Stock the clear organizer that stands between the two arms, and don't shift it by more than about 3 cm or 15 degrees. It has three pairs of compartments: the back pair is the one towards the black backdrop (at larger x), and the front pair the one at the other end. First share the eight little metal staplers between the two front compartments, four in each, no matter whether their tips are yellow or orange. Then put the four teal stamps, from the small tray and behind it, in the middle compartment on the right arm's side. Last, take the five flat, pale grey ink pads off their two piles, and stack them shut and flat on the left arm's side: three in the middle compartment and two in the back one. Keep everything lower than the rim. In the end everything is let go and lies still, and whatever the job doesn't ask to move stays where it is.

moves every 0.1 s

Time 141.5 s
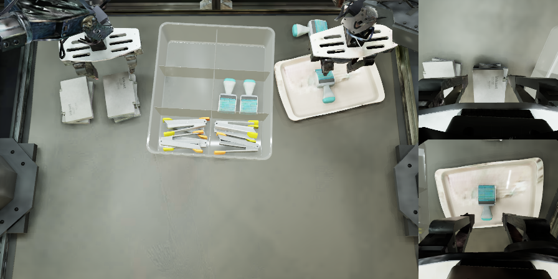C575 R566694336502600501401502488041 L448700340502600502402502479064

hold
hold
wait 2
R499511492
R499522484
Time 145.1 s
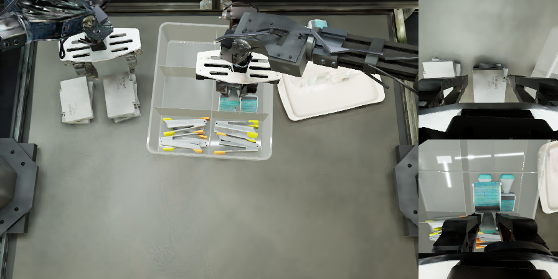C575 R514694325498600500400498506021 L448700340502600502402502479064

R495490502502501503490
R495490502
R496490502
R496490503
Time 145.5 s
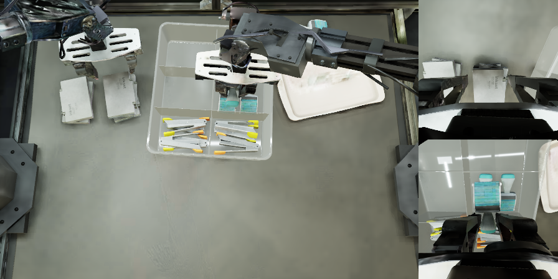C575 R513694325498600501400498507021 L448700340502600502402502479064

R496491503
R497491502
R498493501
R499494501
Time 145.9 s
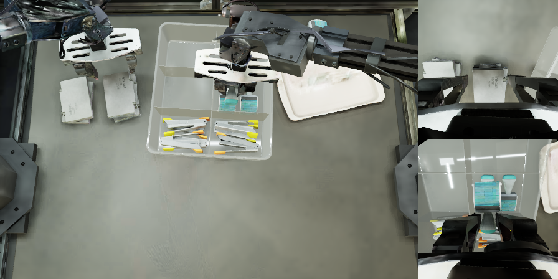C575 R513692326497600502400496507021 L448700340502600502402502479064

R499496500
hold
hold
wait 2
R500515500
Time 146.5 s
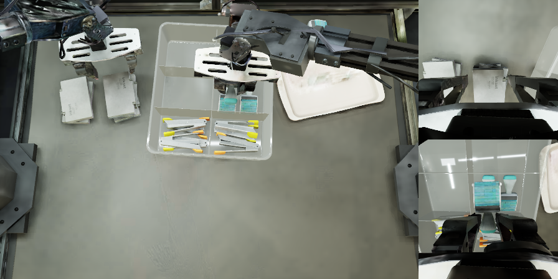C575 R512692326495600502400495507021 L448700340502600502402502479064

R500529500
R501537499
R504541498498499497490
R504535498498499496490
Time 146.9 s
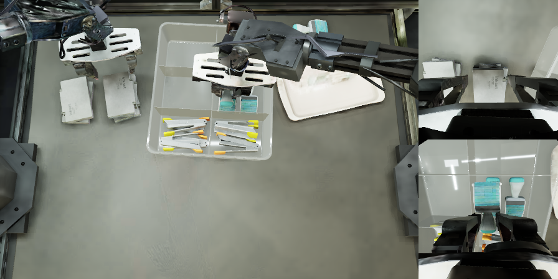C575 R510699326493600503400493507021 L448700340502600502402502479064

R505529498498500496490
R506522498498500497490
R506516498499500497490
R506514498499500497490
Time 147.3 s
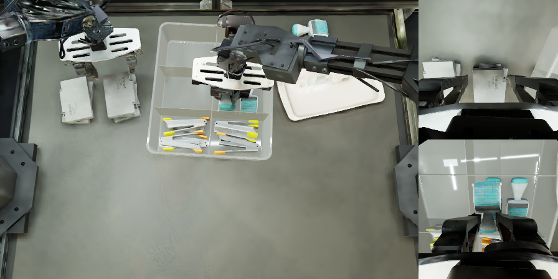C575 R510702326493600503400493507021 L448700340502600502402502479064

R507513498499499497490
R507514497498499497514
R506513497498500497510
R505509498499500498509
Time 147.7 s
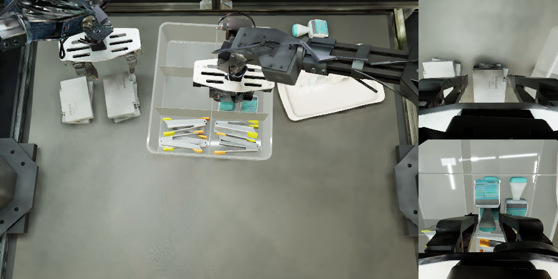C575 R511704326495600502400495507030 L448700340502600502402502479064

R504506500
R502504500
R501502500
R504486503500502499500
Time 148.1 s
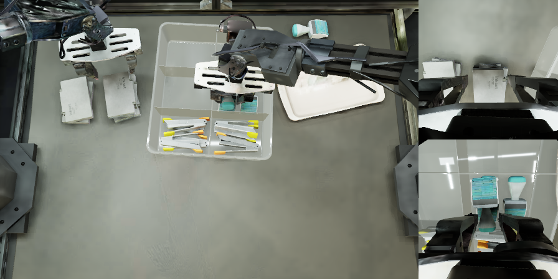C575 R512705325496600502400496506030 L448700340502600502402502479064

R507470506500504499500
R520459522500518500500
R530452538501531502500
R543464553502540502511
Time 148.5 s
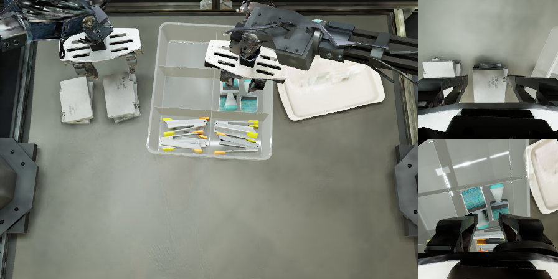C575 R520695332499600501405498530032 L448700340502600502402502479064

R552480557501544500511
R553490556501545500507
R553493555500545500500
R553493554500545500500
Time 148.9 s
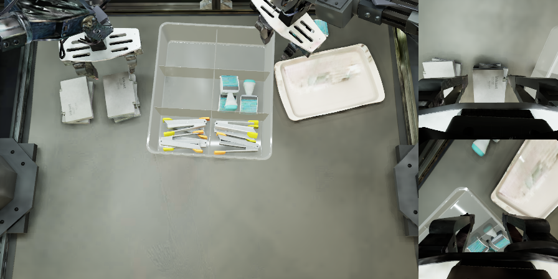C575 R539693350501600501436500576041 L448700340502600502402502479064

R553493554500545500500
R549497549500542500500
R545501546500539500500
R531507535501527501500
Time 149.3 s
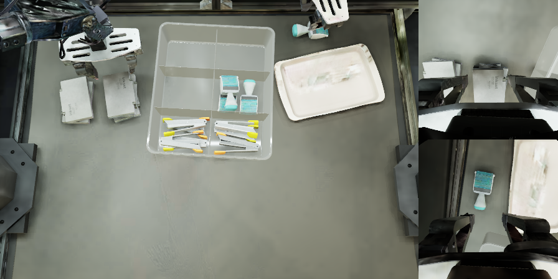C575 R556694365502600499481501598041 L448700340502600502402502479064

R519514524500518501500
R508514514500509501500
R503513507500505500500
R502507504
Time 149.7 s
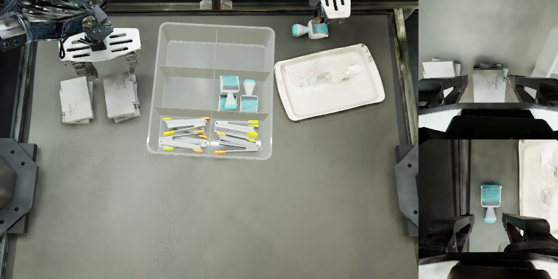C575 R559698369501600499492501600041 L448700340502600502402502479064

R501504502
R502501501
R502501501
R502501500
R502501501
hold
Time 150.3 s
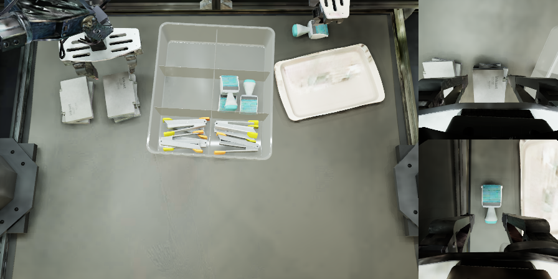C575 R559699369501600499493501600041 L448700340502600502402502479064

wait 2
R493512496
R486525491
R486529491
R488527492
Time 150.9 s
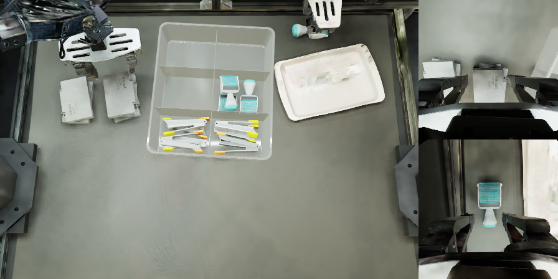C575 R557707368501600499494501600041 L448700340502600502402502479064

R493522496
R496517497
R497510498
R497503498
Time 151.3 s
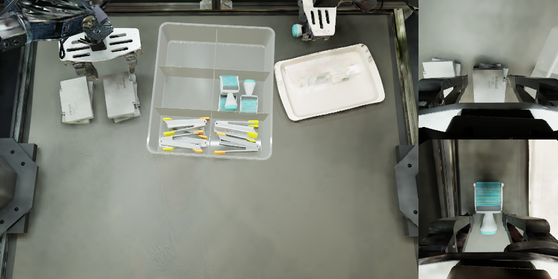C575 R557712368501600499494501600041 L448700340502600502402502479064

R497501498
R497500498
R496500497500499500460
R496499497500499500460
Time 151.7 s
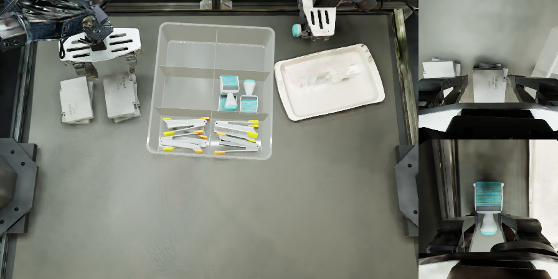C575 R556712368501600499494501600025 L448700340502600502402502479064

R497500497500499500472
R498499498500499500478
R499500500500500500478
R499500499500500500478
R499485499
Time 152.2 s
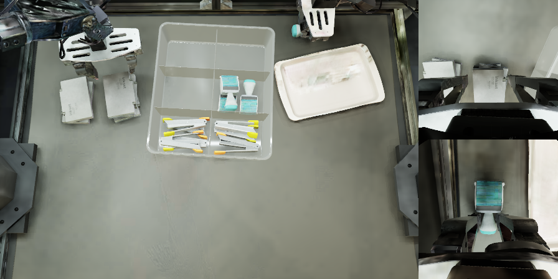C575 R556712367502600499494501600022 L448700340502600502402502479064

R499471500
R495448496501495501490
R490430495502491502490
R477443477501475502490
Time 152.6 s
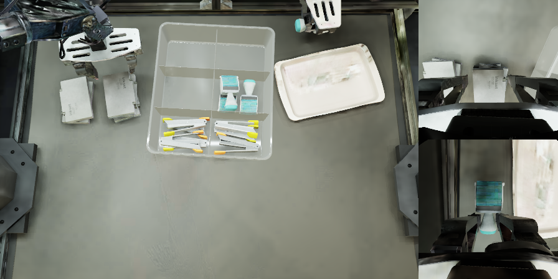C575 R555699364503600497484503599022 L448700340502600502402502479064

R466462461500461502490
R459480451500453502490
R458487446500452501490
R461492446499452500490
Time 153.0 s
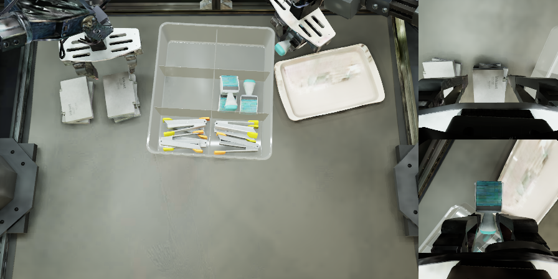C575 R541693347504600498433505574022 L448700340502600502402502479064

R463493447499452500490
R465494451500455500490
R467494456500459500490
R473495467500468500490
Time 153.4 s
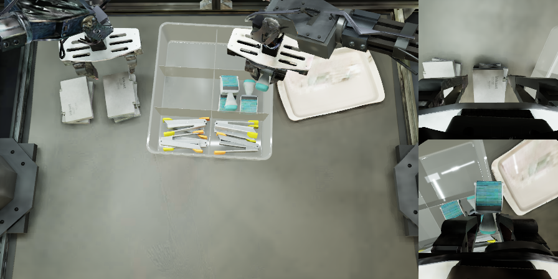C575 R529692330506600499404507527022 L448700340502600502402502479064

R478496477501476500490
R485496488501485500490
R488496493501489501490
R492496498501494501490
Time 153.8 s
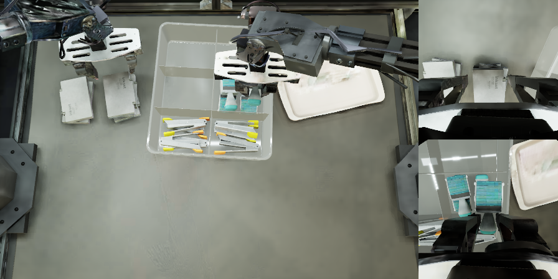C575 R524692324508600500401508508022 L448700340502600502402502479064

R494497502
R496497503
R496496504
R496496504
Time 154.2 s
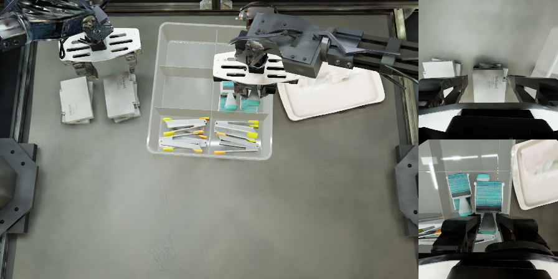C575 R524692324508600501401508507022 L448700340502600502402502479064

R496496504
R497497503
R499498502
hold
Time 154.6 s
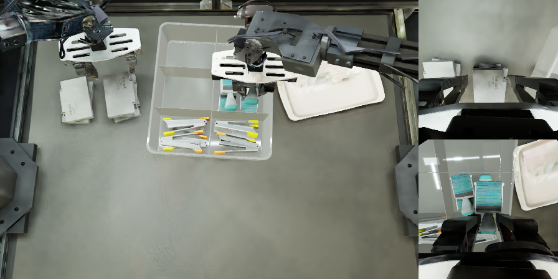C575 R523691325507600501400507507022 L448700340502600502402502479064

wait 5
R500514500
R500528500
R502535500
R505534499
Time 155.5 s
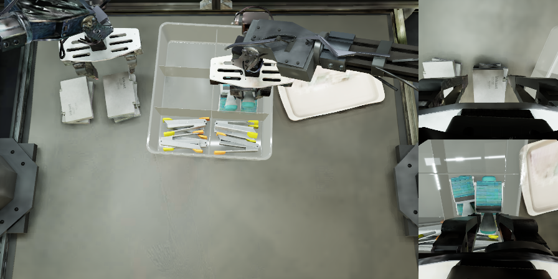C575 R522699325506600502400506506022 L448700340502600502402502479064

R505526499
R505521499
R505514499
R505508499
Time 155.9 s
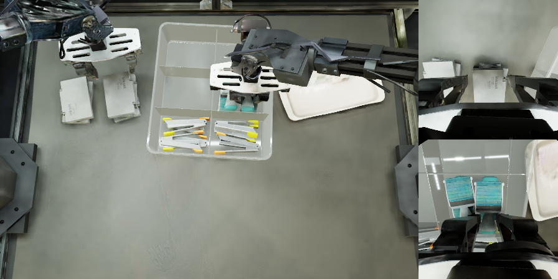C575 R522704325506600502400505506022 L448700340502600502402502479064

R505505499 L501509500
R505504499 L501518500
R505504499499501499514 L500520499
R505505499499501499509 L499517499
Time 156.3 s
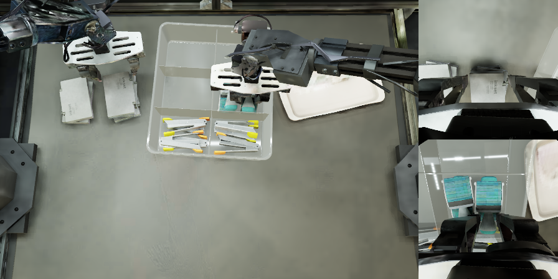C575 R522704325506600502400506506027 L448705341502600502402503480064

R504504499499501499507 L498511498
R502502499 L498506499
R501485499 L498503499499500500471
R501468500 L498502499499500500471
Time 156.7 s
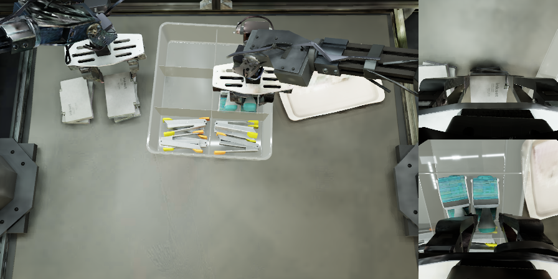C575 R524704324508600500401508507031 L449706341502600502402503480059

R512448500 L498502498499500501477
R522433500502500504500 L499502498499500501477
R544447498502500505519 L502488498499503501477
R563469495501500504519 L504473498499506500490
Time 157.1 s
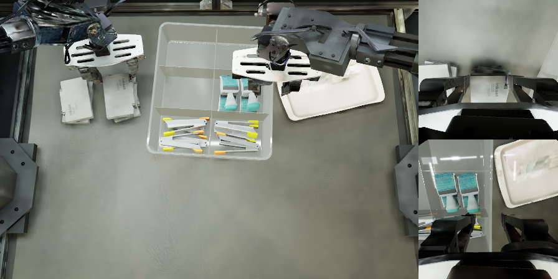C575 R535687323506600501400506507043 L448705340501600501402501481059

R573488494500500503511 L522463496500523500490
R575495493500500503500 L540457496501538498490
R571498493 L552468492502549498490
R567500493500500503500 L555481491501551499490
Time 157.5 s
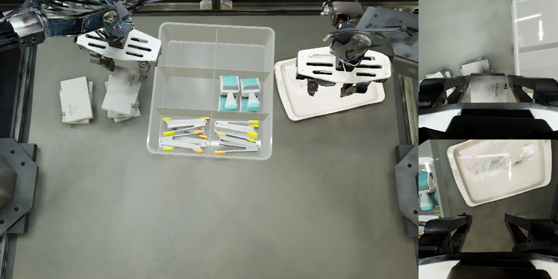C575 R561685321503600501400503506049 L459695339501600500404501528059

R552501495 L555491491501551499490
R539501496 L554494491501551499490
R525502496 L555494491501551498490
R517502497 L556493491501551498490
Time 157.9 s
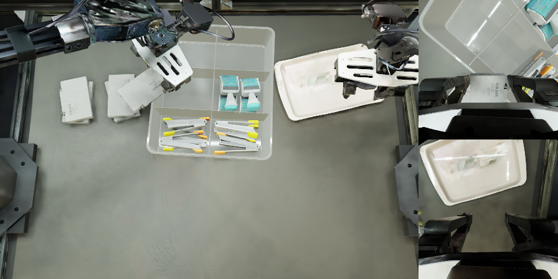C575 R574685319501600501400501507049 L477695336499600499441501581059

R509502498 L554493491501549498490
R504501499 L551492490501546498490
L542492491501536498490
L533492493501527498490
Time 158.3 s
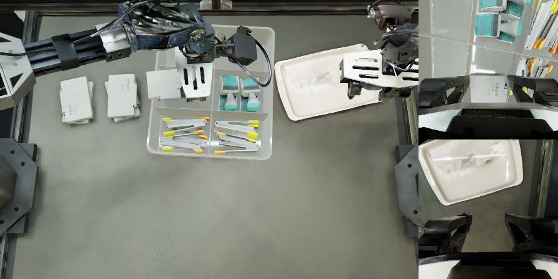C575 R576684319501600502400501507049 L493695333498600499489501599059

R501502500 L524491495501518498490
R501502500 L519490497501513497490
R500502500 L514490497501508497490
L510490497501504497490
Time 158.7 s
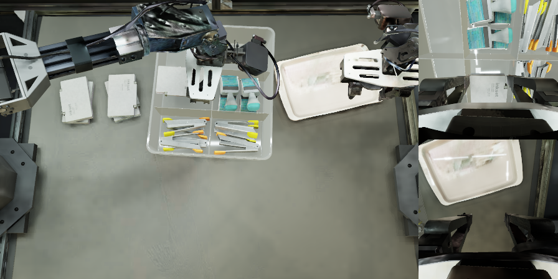C575 R576685319501600501400501507049 L497695333498600499503501600059

L507491497501502498490
L507491497501501498490
L508490497501501497490
L508490497501501497490
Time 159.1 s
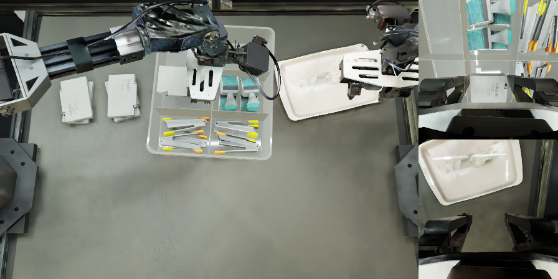C575 R576685319502600501400502507049 L497695332498600499503501600059

L506492497
L504493499
L502494500
L500496500
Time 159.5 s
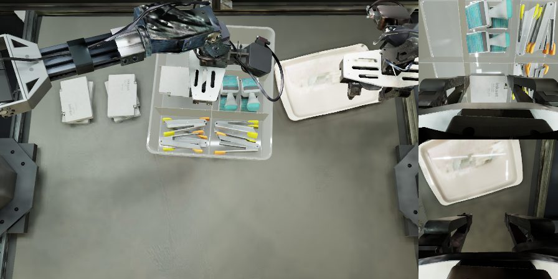C575 R576685319502600501400502507049 L498694332499600499504501600059

L500496500
L500496500
L500496500
L500498500
hold
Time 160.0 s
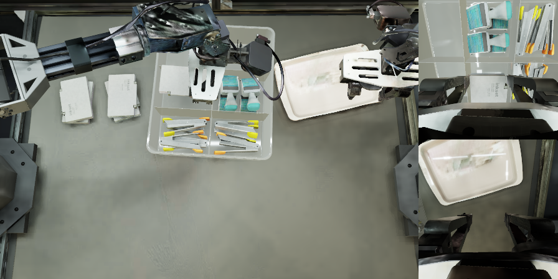C575 R576685319502600501400502507049 L499693332500600500504500600059

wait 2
L499504500500500491490
L498509500499500481490
L496513502498500473490
L492517506498499470490
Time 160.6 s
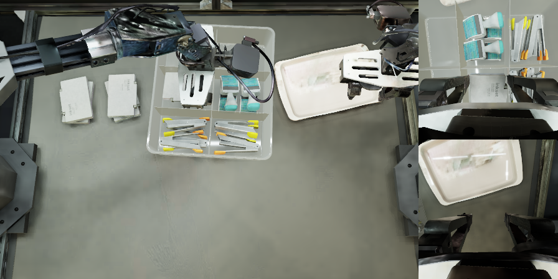C575 R576685319502600501400502507049 L500694330525597497508501600059

L491518507498498476490
L491519506498497482490
L492518503498497488490
L492517502498497492490
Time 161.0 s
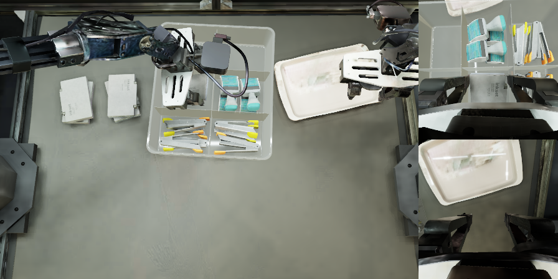C575 R576685319502600501400502507049 L498698331546589496508501600059

L493513502498498497490
L494510502
L494509503499498501514
L494508502
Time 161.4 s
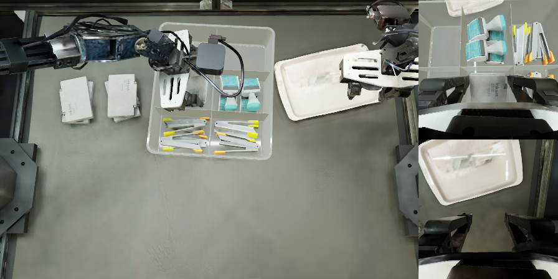C575 R576685319502600501400502507049 L498699331549587496507501600062

L495508502
L495509502
L495508502
L497506502
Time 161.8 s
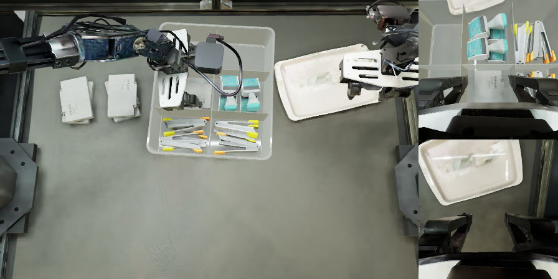C575 R576685319502600501400502507049 L497699331549587496506501600064

L490494501499495512500
L483481501499489523500
L464475504498474524500
L447477504499462521500
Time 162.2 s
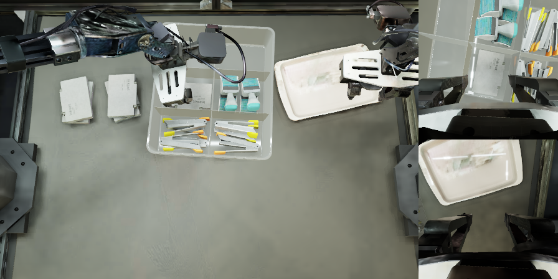C575 R576685319502600501400502507049 L487696333526596501480505598064

L435483508499453514500
L428491508498449510500
L424496510496447507500
L423498510495446506500
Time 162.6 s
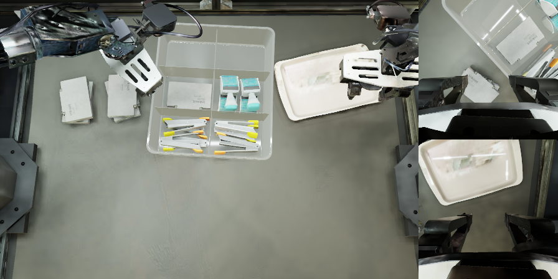C575 R576685319502600501400502507049 L461693336511599508424503565064

L423499509494446505500
L424500508494446504500
L427505507493448503500
L428512506493449502500
